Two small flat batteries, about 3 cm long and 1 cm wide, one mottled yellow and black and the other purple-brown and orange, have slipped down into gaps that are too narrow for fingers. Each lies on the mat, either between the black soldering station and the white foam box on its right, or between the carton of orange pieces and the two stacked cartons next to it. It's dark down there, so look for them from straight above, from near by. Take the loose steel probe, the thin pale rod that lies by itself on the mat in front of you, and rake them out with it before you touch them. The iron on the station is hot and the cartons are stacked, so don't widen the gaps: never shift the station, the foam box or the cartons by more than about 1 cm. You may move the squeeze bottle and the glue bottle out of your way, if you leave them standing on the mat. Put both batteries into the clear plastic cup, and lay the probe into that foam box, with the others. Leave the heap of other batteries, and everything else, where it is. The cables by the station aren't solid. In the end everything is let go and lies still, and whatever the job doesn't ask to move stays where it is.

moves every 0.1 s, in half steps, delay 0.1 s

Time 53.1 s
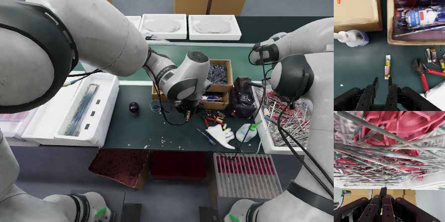C558 R647653344519551416598498521002e589563309 L522665344500600499599500489025e444526291

R503510503 L508514508
R503506503 L503508505
R500504502
R498504502 L498496502
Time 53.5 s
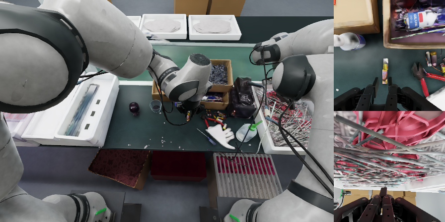C558 R648654344518552416598500521003e590564309 L523667345500600500599500490025e446528292

R498504502 L498494500
L498496498
L497496497
L497496497
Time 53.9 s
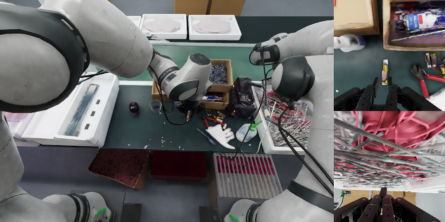C558 R648654344518551416598500521002e590564310 L523667346500600500599500490025e446528292

L497496497
L497496497
L497496497
L497496497
R498498498500500500523 L497496497
R500498498500500500524 L497496497
R500498498500500500523 L497496497
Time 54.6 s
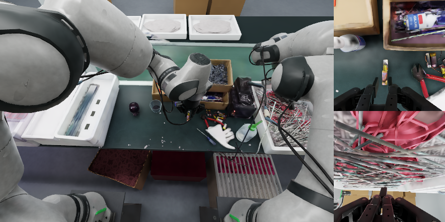C558 R648654345518552416598500521011e590565310 L523667346500600500599500490025e446528292

R500498498500500500519 L497496497
R500498498500500500510 L497498497
L495498495
L495500495
